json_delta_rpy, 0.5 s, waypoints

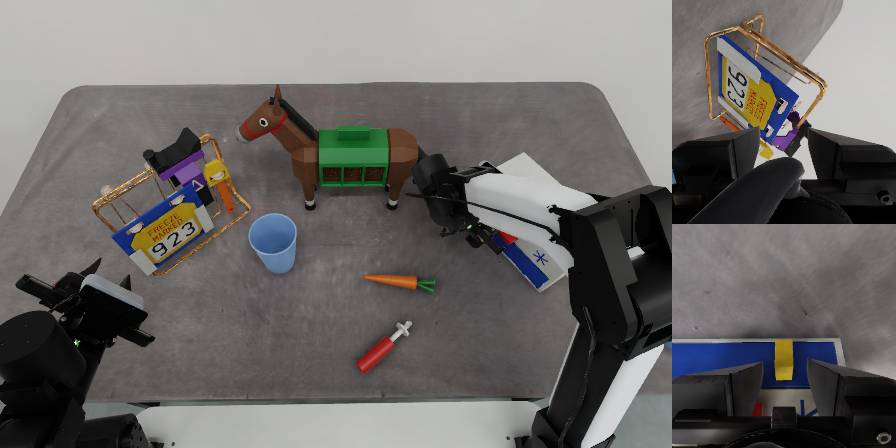R 394 -272 45, 34 -56 -76, 86 52 1, 38. L 232 329 176, 93 11 -36, 22 60 76, 42. Camera -5 8 695, 52 -1 -85, -1 -100 0

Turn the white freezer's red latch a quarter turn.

{"right": {"position": {"x": -0.2, "y": -4.2, "z": -10.3}, "rotation": {"roll": 0.2, "pitch": 0.9, "yaw": 0.4}, "grip": 0.37}, "left": {"position": {"x": 0.0, "y": 0.0, "z": -0.1}, "rotation": {"roll": 0.1, "pitch": 0.1, "yaw": 0.1}}}
